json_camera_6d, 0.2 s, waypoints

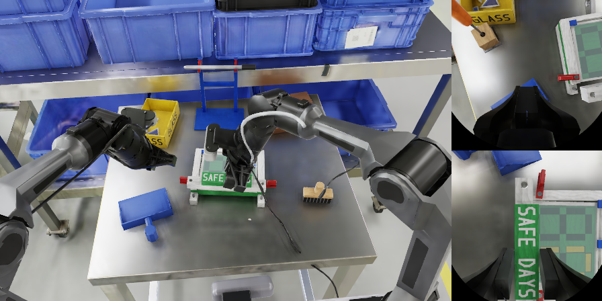R 7 59 809, -32 59 75, 6 -77 63, 28. L -173 33 823, 11 31 95, 97 17 -17, 0. Camera 736, -2 -67 -75
{"right": {"position": [0.007, 0.059, 0.809], "rotation": [-0.947, -0.241, -0.212, 0.055, -0.773, 0.632], "gripper": 0.028}, "left": {"position": [-0.173, 0.033, 0.823], "rotation": [0.207, -0.938, 0.278, 0.972, 0.166, -0.166], "gripper": 0.000}}

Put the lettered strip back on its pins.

{"right": {"position": [0.007, 0.074, 0.820], "rotation": [-0.955, -0.233, -0.186, 0.055, -0.752, 0.657], "gripper": 0.000}, "left": {"position": [-0.173, 0.033, 0.823], "rotation": [0.207, -0.938, 0.278, 0.972, 0.165, -0.167], "gripper": 0.000}}
